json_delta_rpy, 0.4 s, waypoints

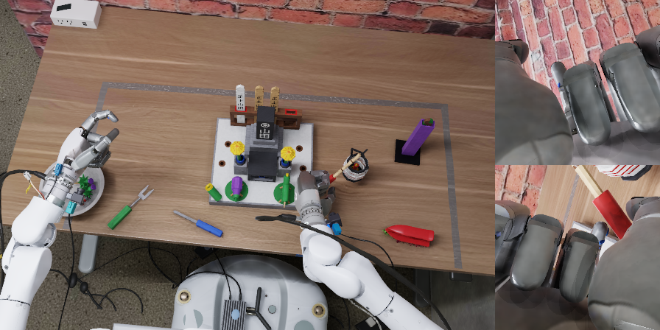R 477 -168 108, 59 -61 -52, -74 -67 -5, 28, tips -25 -145 239, -21 -179 239, -2 -142 143, 18 -144 136, 36 -150 126. L 483 333 321, 37 -91 18, 89 29 -35, 29, tips -46 144 231, -45 180 231, -14 143 136, 7 145 130, 26 151 122. Camera -9 -10 1352, 38 4 -92, 10 -100 0

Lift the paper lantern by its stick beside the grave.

{"right": {"position": {"x": 3.5, "y": -2.1, "z": 4.3}, "rotation": {"roll": -0.3, "pitch": -0.8, "yaw": -0.5}, "grip": 0.32, "thumb": {"thumb_x": 0.3, "thumb_y": -0.7, "thumb_z": -0.3}, "index": {"index_x": 0.2, "index_y": 0.7, "index_z": -0.2}, "middle": {"middle_x": 0.1, "middle_y": 0.1, "middle_z": 0.1}, "ring": {"ring_x": 0.0, "ring_y": -0.1, "ring_z": -0.1}}, "left": {"position": {"x": 0.0, "y": 0.2, "z": -0.1}, "rotation": {"roll": -0.1, "pitch": 0.0, "yaw": 0.0}, "grip": 0.32, "index": {"index_x": 0.1, "index_y": -0.3, "index_z": -0.1}, "middle": {"middle_x": 0.0, "middle_y": 0.1, "middle_z": -0.1}, "little": {"little_x": 0.0, "little_y": 0.1, "little_z": -0.1}}}
